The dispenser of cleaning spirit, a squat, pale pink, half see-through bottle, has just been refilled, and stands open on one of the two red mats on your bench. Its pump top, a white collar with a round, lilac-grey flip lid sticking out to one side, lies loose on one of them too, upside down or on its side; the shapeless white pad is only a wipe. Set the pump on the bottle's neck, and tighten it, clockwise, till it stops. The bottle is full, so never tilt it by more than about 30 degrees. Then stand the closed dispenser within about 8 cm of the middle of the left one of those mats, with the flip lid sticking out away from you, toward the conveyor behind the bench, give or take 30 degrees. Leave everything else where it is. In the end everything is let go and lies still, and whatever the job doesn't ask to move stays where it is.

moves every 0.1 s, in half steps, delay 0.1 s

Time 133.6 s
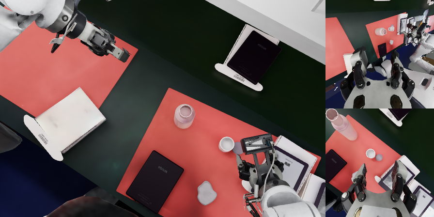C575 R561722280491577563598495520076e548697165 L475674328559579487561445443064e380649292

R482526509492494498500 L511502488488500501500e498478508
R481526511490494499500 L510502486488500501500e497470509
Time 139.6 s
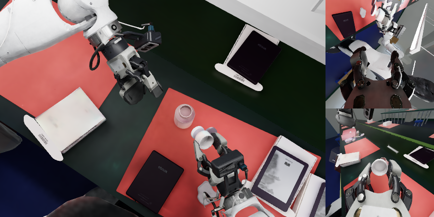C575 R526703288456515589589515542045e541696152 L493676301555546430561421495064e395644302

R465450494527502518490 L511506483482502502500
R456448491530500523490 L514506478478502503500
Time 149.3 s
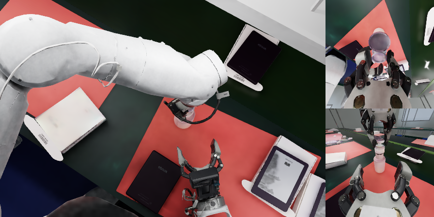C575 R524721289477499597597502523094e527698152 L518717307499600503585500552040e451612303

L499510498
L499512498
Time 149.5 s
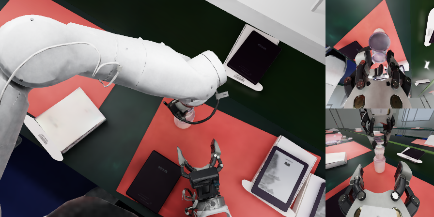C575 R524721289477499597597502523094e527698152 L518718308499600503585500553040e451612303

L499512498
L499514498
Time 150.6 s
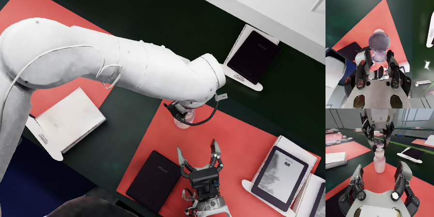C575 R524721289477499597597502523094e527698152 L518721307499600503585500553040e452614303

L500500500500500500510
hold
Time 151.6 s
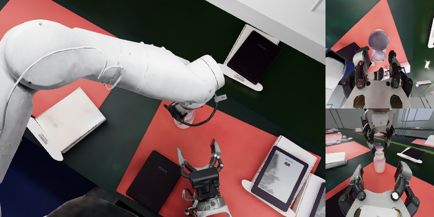C575 R524721289477499597597502523094e527698152 L518723307499600502585500552050e452616303

L501510502499500498500
L500514500
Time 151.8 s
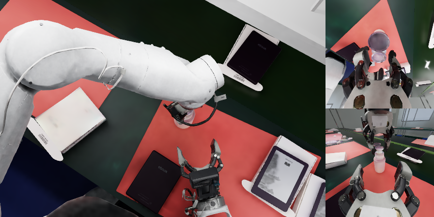C575 R524721289477499597597502523094e527698152 L518724307499600502585500552050e452617303

L500512500497500499500
L498506501497546499500
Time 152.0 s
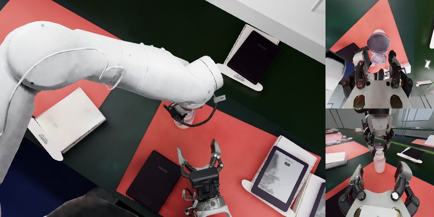C575 R524721289477499597597502523094e527698152 L519726307500600501585500552050e452618303

L499502503500592500500
L498500497498608501500e513484491
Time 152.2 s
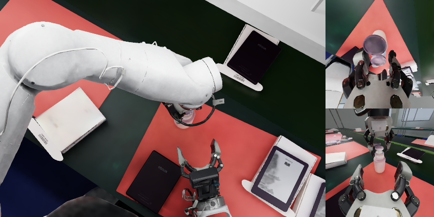C575 R524721289477499597597502523094e527698152 L518726307500600501591500540050e452619303

L496500498497620502500e535458477
L489498502502634506500e545448470
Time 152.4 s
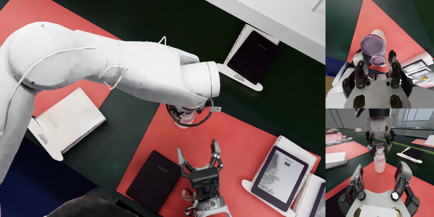C575 R524721289477499597597502523094e527698152 L519727306503600500600497506050e452618303

L482496505504646509500e542452470
L474496505503606512500e529468478
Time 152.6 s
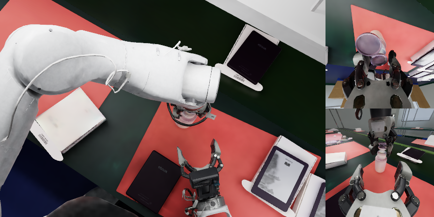C575 R524721289477499597597502523094e527698152 L520727306505600500595495470050e456615301

L473496506503556512500e514482488
L491496508502510503500
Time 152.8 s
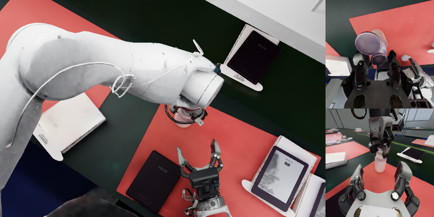C575 R524721289477499597597502523094e527698152 L517727307500600500580499441050e458612299

L501498504
hold
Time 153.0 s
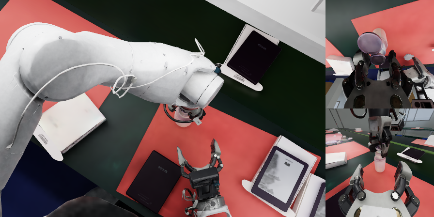C575 R524721289477499597597502523094e527698152 L516726307500600500579500439050e458612299

hold
L501498502500470500500
L501498502500440500500
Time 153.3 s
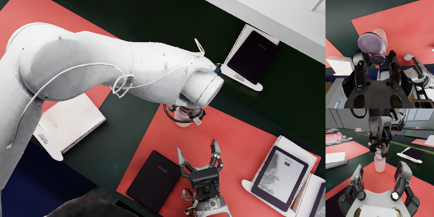C575 R524721289477499597597502523094e527698152 L516726307500600500582501442050e458612299

L501500497499430498500
L502502496499430498500
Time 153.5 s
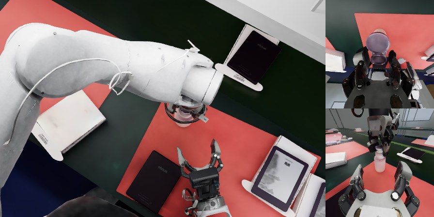C575 R524721289477499597597502523094e527698152 L517726308499600501593501464050e456614301

L501508497497462499500
L502514499497492499500e513498494
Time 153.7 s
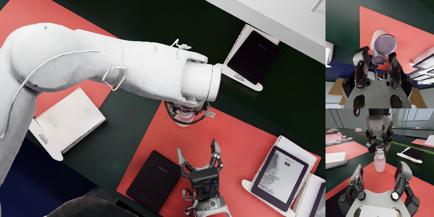C575 R524721289477499597597502523094e527698152 L517726308499600501599501485050e453617303

L502508503500500500494e518486491
L498500508503502501494
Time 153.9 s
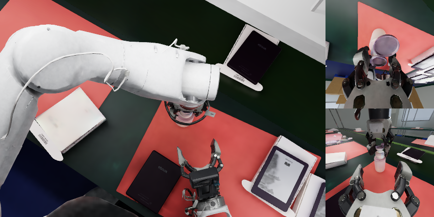C575 R524721289477499597597502523094e527698152 L517728307500600499599500487050e454618302

L501498504500500500488
L500500500500500500488
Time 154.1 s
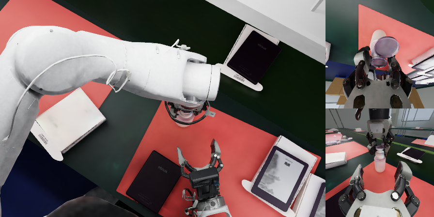C575 R524721289477499597597502523094e527698152 L517728308500600500599500486045e455617302

L500500500500500500488
L500500500500500500494
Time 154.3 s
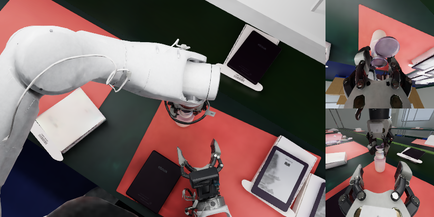C575 R524721289477499597597502523094e527698152 L517728308500600500599500486044e455617302

L500500500500500500494
L500500500500534500494
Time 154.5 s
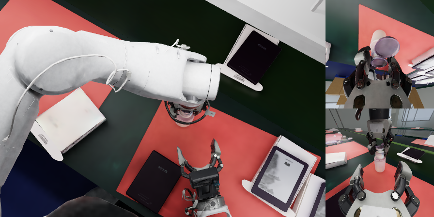C575 R524721289477499597597502523094e527698152 L517728308500600500599500486044e455617302

L500500500500568500504
L499500498501578502500
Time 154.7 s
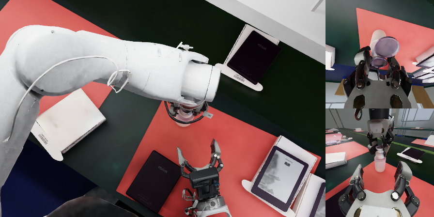C575 R524721289477499597597502523094e527698152 L517728308501600500595499469044e456615301

L496500501501578502500
L495496503501544502500
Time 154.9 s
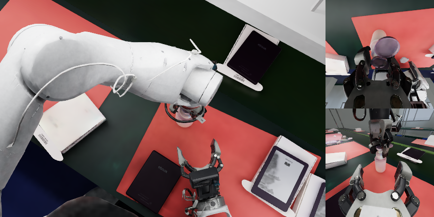C575 R524721289477499597597502523094e527698152 L517728308501600500582499443044e458613299

L496492505501510502500
L501482502
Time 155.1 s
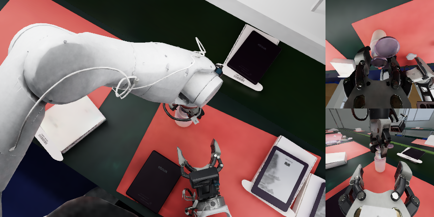C575 R524721289477499597597502523094e527698152 L516727308500600500575500434044e460611298

L502474499
L502480499
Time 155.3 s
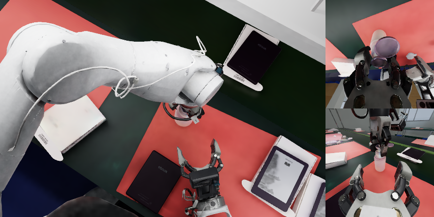C575 R524721289477499597597502523094e527698152 L516726308500600500574500433044e459610298

L501492502e492502506
Le493506507
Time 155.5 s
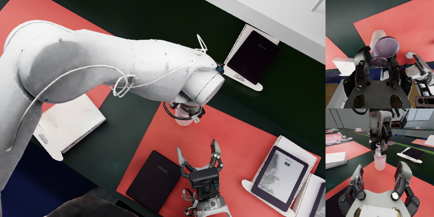C575 R524721289477499597597502523094e527698152 L516724308500600501574501433044e459609298

hold
hold
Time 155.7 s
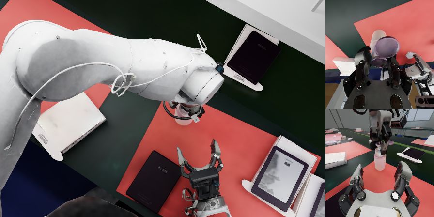C575 R524721289477499597597502523094e527698152 L516724308500600500574500433044e458610298

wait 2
L502486499
L500472500
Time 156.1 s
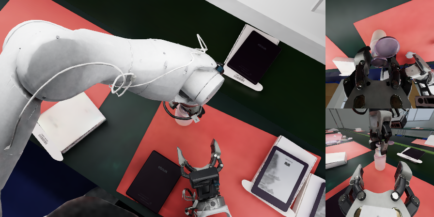C575 R524721289477499597597502523094e527698152 L516724308500600500574500433044e458609298

R497500517 L503452501
R493500533 L501440502
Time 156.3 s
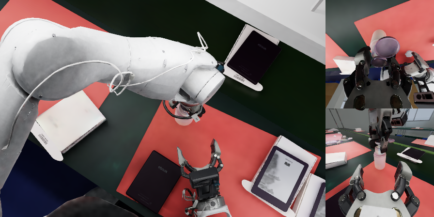C575 R524721289477499597597502523094e527698152 L516721308500600500575500433044e457607298

R487498549 L503438501
R484498559 L503442501
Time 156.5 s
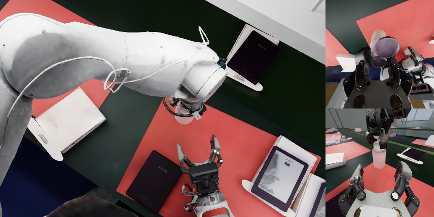C575 R523721293477499597597502523094e526699155 L516715308500600500575500433044e456603298

R483498564 L503454501e482480502
R484498559 L501464502e483488504
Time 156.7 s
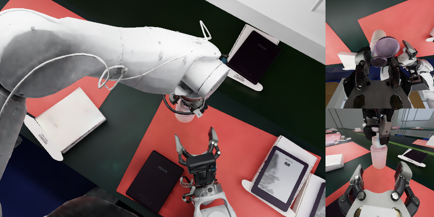C575 R522721299477499597597502523094e526700161 L516709308500600500574500433044e455600298

R489500538 L502480499
R491500530 L502492499
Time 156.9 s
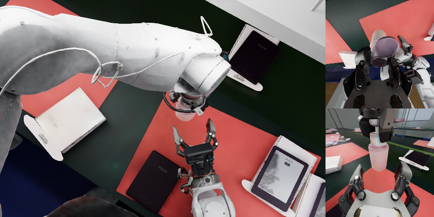C575 R521721304477499597597502523094e525701165 L516706308500600500575500433044e453599298

R491502530
R488500529
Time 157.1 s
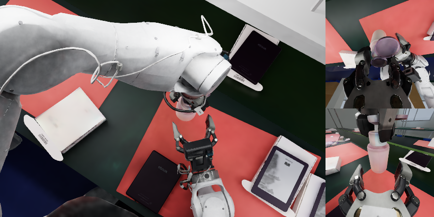C575 R521721306477499597597502523094e525701167 L516706308500600500575500433044e453599298

R491500525
R492502517
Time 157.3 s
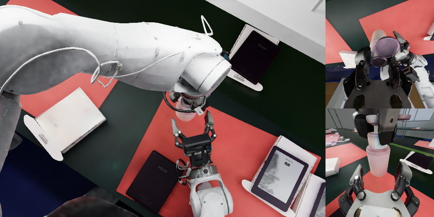C575 R520721310477499597597502523094e525701171 L516706308500600500575500433044e453599298

R494500513
R493502512
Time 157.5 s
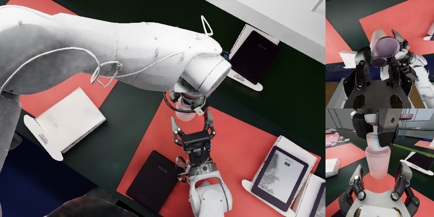C575 R519721311477499597597502523094e525701172 L516706308500600500574500433044e453599298

R493500514
R493500514
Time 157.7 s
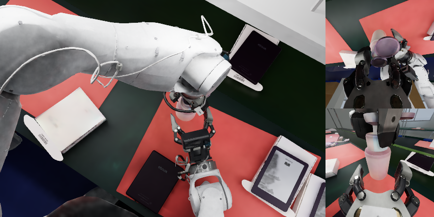C575 R519721312477499597597502523094e525701173 L516706308500600500574500433044e453599298

R493500514
R494502509
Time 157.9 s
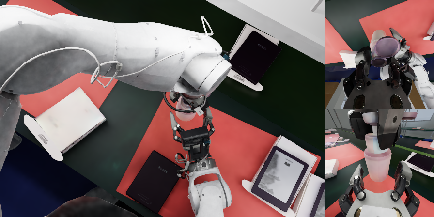C575 R519721314477499597597502523094e524701175 L516706308500600500574500433044e453599298

R494502506
R497502502
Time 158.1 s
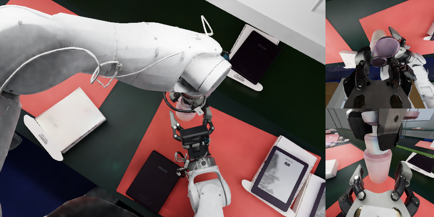C575 R519721314477499597597502523094e524701175 L516706308500600500574500433044e453599298

R496500501
R496500501
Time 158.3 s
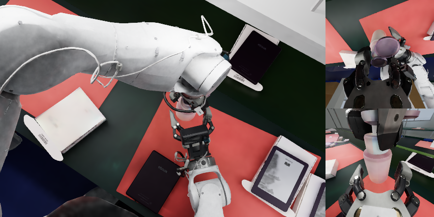C575 R519721314477499597597502523094e524701176 L516706308500600500574500433044e453599298

R496500501
hold
hold
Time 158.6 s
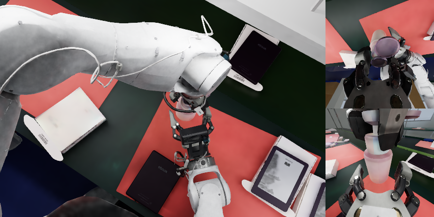C575 R518721314477499597597502523094e524701176 L516706308500600500574500433044e453599298

hold
hold
R497502499500500500476
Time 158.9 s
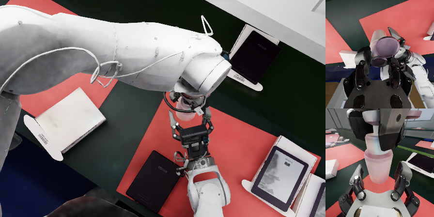C575 R518721315477499597597502523094e524701176 L516706308500600500574500433044e453599298

R496500501500500500476
R497500499500500500460
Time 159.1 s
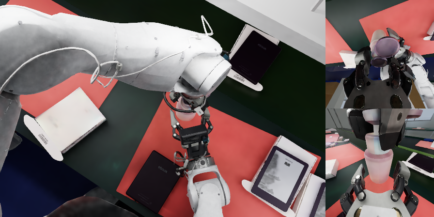C575 R518721315477499597597502523079e524701176 L516706308500600500574500433044e453599298

R499500498500500500460
R499500498500500500460
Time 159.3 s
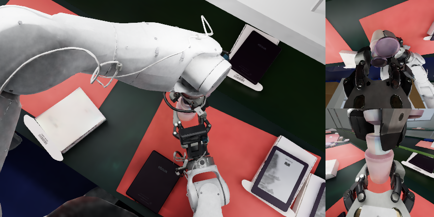C575 R518721315477499597597502523062e524701176 L516706308500600500574500433044e453599298

R499500498500500500460
R500500500500500500460
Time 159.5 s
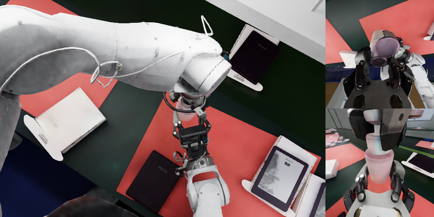C575 R518721315477499597597502523062e524701176 L516706308500600500574500433044e453599298

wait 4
L501500502500528500500
L501500502500558500500
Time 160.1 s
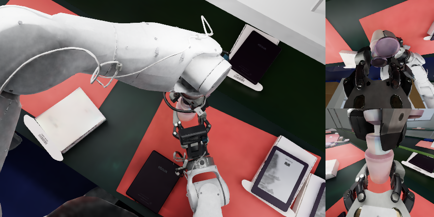C575 R518721315477499597597502523062e524701176 L516706308500600500572500430044e453599298

L500498500501566502500
L500498500501566502500
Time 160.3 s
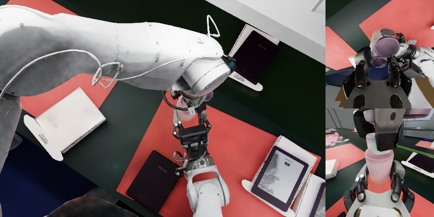C575 R518721315477499597597502523062e524701176 L516706309500600500553500416044e454598297

L500500500500538500500e496506505
L499502498500508500500e491510508
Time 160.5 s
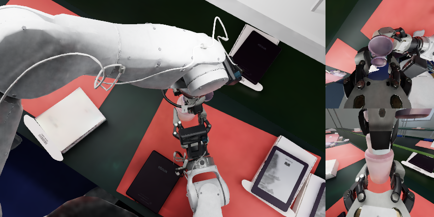C575 R518721315477499597597502523062e524701176 L516705309500600500535500406043e454597296

L499504498
hold
